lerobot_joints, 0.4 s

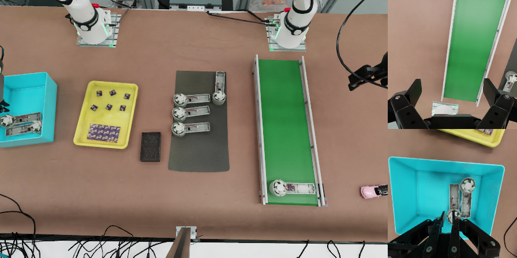R joints 8 14 -36 -126 10 140 -138, 493 -786 130, 0 -2 -100, 97 22 0, 24. L joints -2 2 -1 -87 3 86 -11, 551 508 466, -4 5 -100, 12 -99 -6, 88. Camera 885 23 1039, -32 0 -95, -2 100 1
{"right_j1.pos": 8.1, "right_j2.pos": 14.4, "right_j3.pos": -36.4, "right_j4.pos": -126.4, "right_j5.pos": 10.0, "right_j6.pos": 139.6, "right_j7.pos": -138.0, "right_grip.pos": 27, "left_j1.pos": -1.6, "left_j2.pos": 2.2, "left_j3.pos": -0.5, "left_j4.pos": -87.1, "left_j5.pos": 2.7, "left_j6.pos": 85.9, "left_j7.pos": -10.7, "left_grip.pos": 100}

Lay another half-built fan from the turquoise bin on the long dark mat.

{"right_j1.pos": 6.2, "right_j2.pos": 20.4, "right_j3.pos": -33.8, "right_j4.pos": -127.0, "right_j5.pos": 14.8, "right_j6.pos": 144.8, "right_j7.pos": -140.9, "right_grip.pos": 27, "left_j1.pos": -1.6, "left_j2.pos": 2.2, "left_j3.pos": -0.5, "left_j4.pos": -87.1, "left_j5.pos": 2.7, "left_j6.pos": 85.9, "left_j7.pos": -10.7, "left_grip.pos": 100}
